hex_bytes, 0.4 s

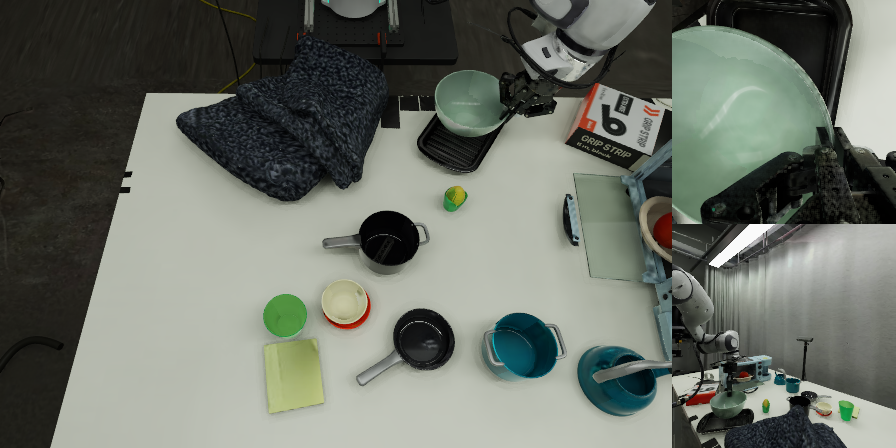R 376 724 633, -21 97 12, 86 24 -45, 7. Camera 840, 1 89 45, 100 -1 0

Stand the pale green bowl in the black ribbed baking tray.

82D826828800800800FEF
